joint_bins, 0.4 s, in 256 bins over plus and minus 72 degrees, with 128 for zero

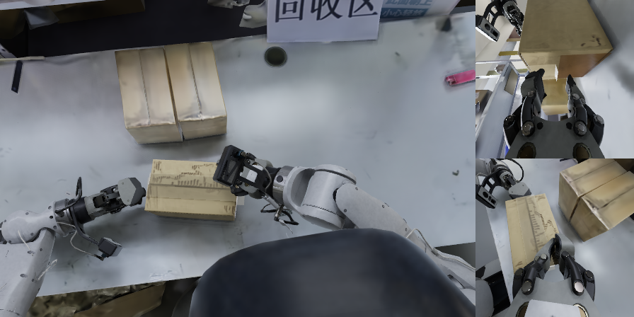R joints -70 -62 50 -122 -56 -10 51, 360 49 161, 41 76 -50, 88 -47 0, 0. L joints 77 -40 -62 -70 129 30 73, 345 239 89, 23 -97 -9, -2 8 -100, 39. Camera 191 34 969, 22 -3 -97, -12 -99 0

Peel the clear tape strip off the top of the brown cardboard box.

128 128 128 129 127 128 127 0 127 129 132 126 128 129 125 84
